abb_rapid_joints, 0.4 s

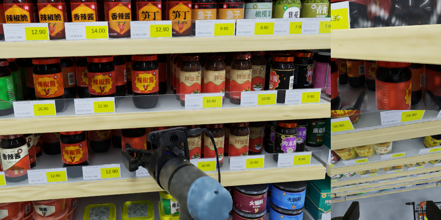R joints -73 -54 -112 -78 83 16, 371 -458 -124, 49 1 -87, -1 -100 -2, 88. L joints -19 -58 -148 26 46 0, 405 600 -88, 89 45 2, 45 -89 0, 76. Camera -376 527 236, 96 2 -29, 2 -100 -1
T_ROB_R: MoveAbsJ [-72.8,-53.6,-111.6,-77.7,83.4,16.0], vmax, fine, tool0;
T_ROB_R: g_MoveTo 87.6;
T_ROB_L: MoveAbsJ [-18.9,-57.7,-148.2,25.5,46.4,-0.1], vmax, fine, tool0;
T_ROB_L: g_MoveTo 76.3;

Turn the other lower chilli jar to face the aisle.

T_ROB_L: MoveAbsJ [-26.2,-66.2,-144.5,30.5,53.7,-0.2], vmax, fine, tool0;
T_ROB_L: g_MoveTo 76.5;
